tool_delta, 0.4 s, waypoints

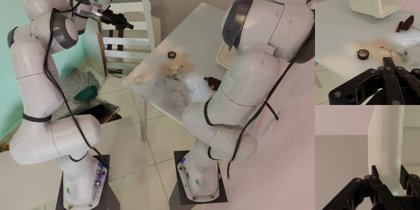R 572 490 969, 74 38 56, -27 92 -27, 36. L -119 675 1013, 91 42 0, 0 0 -100, 1. Camera 916, 3 81 58, 100 -4 0

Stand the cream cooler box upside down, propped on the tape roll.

R486464528496498502465 L500500500500500500499
